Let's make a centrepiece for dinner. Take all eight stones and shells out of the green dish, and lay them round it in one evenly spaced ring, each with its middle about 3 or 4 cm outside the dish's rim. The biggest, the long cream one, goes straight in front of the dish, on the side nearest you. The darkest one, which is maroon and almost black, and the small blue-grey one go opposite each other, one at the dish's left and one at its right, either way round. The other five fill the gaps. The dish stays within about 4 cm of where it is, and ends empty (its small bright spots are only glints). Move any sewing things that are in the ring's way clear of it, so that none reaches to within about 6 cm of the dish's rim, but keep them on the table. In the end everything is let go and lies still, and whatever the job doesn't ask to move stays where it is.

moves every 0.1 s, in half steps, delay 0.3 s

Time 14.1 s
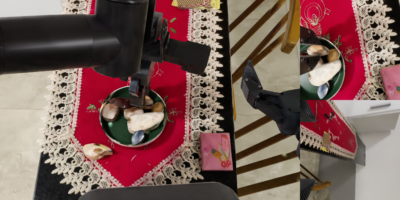C561 R555673368485526595599502515103e568702244 L495718370500600502473501404020e436620322

L497506494
L497506494
L497506494
L497506494
L497484494
L497462494
L493440529506510497490
L489430558511522493490
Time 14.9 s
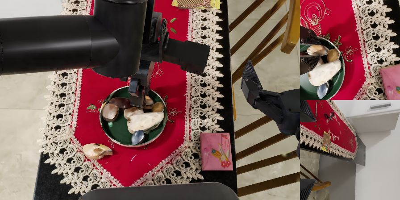C561 R555673368485526595599502515103e568702244 L495718370500600501473501404020e435620321

L479454579515530492490
L474478586517534494490e468516498
L476512567514526496490e478534501
L485538546507518495490
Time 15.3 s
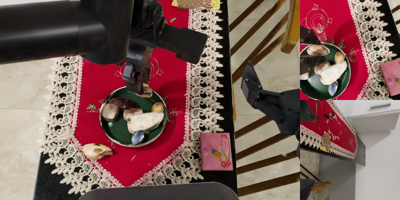C561 R555673368485526595599502515103e568702244 L494709375503600504461505408020e432616321

L493550523504508496490
L493550509
L500538500
L500526500
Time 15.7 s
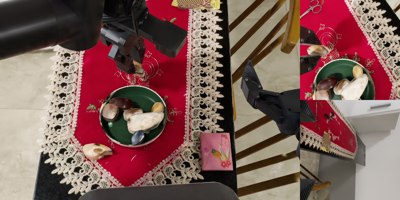C561 R555673368485526595599502515103e568702244 L490711388508599512445514418020e429621321

L502512502500500500514
L502502502500500500512
L502498502500500500510
hold
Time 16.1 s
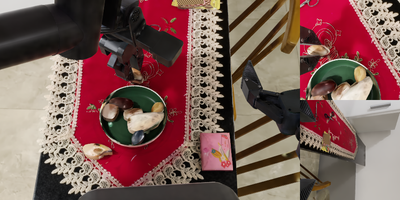C561 R555673368485526595599502515103e568702244 L490719388508599512446514417020e429625321

L502498504
L502498502
hold
hold
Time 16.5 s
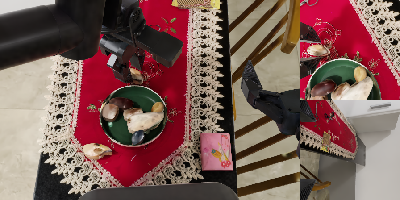C561 R555673368485526595599502515103e568702244 L490719388508599512446514417030e429625321

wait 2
L500474502
L500448502
L500452468498522504506
L500470432495544511506
L499492418493550513510
